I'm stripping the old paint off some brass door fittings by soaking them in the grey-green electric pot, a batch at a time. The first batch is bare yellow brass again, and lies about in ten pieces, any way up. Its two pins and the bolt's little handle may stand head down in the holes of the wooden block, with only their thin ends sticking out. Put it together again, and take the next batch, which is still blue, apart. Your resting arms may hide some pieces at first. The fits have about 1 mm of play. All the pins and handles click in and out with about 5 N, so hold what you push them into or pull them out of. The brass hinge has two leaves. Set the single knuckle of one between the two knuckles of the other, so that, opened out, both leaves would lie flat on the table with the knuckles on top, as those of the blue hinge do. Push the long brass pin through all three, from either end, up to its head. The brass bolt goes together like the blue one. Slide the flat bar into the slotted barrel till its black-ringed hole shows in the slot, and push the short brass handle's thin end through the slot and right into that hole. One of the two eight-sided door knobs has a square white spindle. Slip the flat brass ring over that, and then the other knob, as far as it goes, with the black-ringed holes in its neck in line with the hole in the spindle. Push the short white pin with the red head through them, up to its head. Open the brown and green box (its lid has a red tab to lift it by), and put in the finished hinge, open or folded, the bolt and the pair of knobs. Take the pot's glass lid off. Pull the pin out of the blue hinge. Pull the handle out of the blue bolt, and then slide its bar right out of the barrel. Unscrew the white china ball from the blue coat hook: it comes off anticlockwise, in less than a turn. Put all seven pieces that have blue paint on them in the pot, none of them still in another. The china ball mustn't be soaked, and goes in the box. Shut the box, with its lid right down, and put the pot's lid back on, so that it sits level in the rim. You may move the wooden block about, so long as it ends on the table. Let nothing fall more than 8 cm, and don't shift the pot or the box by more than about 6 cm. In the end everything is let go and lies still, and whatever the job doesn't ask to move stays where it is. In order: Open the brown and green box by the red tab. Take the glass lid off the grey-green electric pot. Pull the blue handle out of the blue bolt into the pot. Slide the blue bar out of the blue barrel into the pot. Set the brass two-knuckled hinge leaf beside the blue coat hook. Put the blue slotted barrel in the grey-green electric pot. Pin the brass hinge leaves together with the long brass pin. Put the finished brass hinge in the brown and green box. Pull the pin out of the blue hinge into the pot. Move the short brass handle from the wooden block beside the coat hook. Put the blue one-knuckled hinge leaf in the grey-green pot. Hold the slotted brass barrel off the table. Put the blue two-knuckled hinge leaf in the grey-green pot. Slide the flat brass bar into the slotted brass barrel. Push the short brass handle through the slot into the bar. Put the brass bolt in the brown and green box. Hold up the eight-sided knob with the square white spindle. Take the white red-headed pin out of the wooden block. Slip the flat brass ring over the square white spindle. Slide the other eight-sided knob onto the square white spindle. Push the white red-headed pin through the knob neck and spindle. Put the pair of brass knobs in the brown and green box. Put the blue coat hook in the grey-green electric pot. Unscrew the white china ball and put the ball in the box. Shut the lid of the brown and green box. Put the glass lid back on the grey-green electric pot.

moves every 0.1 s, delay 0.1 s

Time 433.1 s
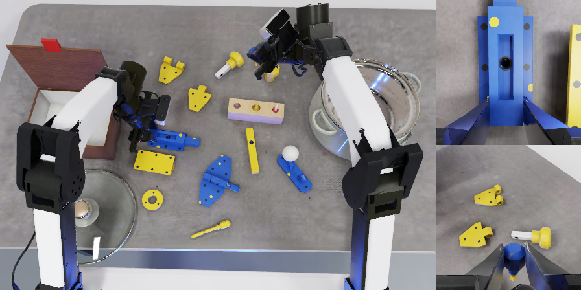C566 R522672389439563547562501579019 L459718353527596496482501402028

R527500497495506494490
R530502495494506493490
R539500495493508492490
R543504495493509492490
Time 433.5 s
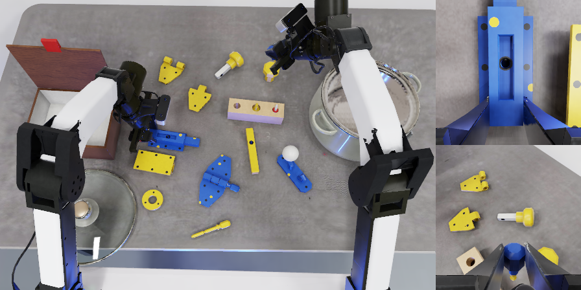C566 R531671388445569548567502574019 L459718353527596496482501402028

R541508493493508492490
R539511492493507492490
R526508494495505494490
R527508493494505494490
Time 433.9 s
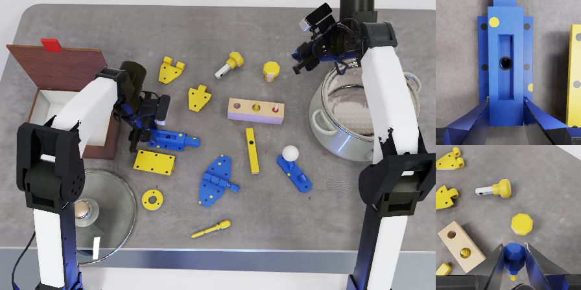C566 R548672387458578547576501565019 L459718353527596496482501402028

R530509490493505494490
R538510488492507493490
R529509492494506494490
R527507489494505494490
